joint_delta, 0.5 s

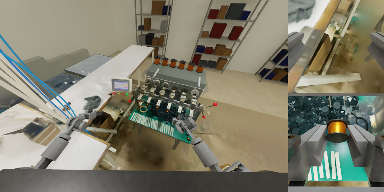R joints 107 -100 -94 -83 -34 67 52, 612 -307 236, 65 -27 -71, -39 -92 1, 26. L joints 79 95 -97 -81 11 45 -18, 688 481 236, 73 1 -69, 0 -100 0, 74. Torso joints 205. Base. Camera 106 0 1036, 71 1 -70, 1 -100 0

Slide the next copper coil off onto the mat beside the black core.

R498502493518490486525496
